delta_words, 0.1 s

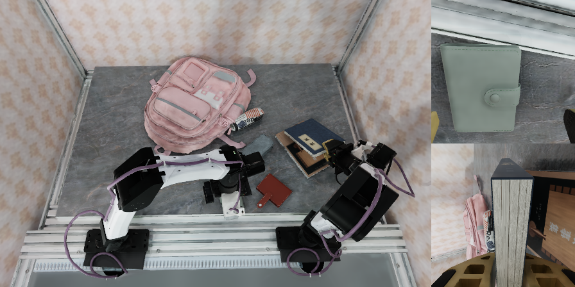R 371 852 469, -39 45 80, 21 89 -39, 14. L 31 904 308, -2 100 -4, -98 -3 -21, 96. Camera 957, 0 87 49, 100 1 0

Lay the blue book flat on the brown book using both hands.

R left 1 down 5 tipaway 1 ccw 1 tipleft 3 close 14 L right 15 down 8 away 10 tipaway 2 cw 1 tipright 1 open 1
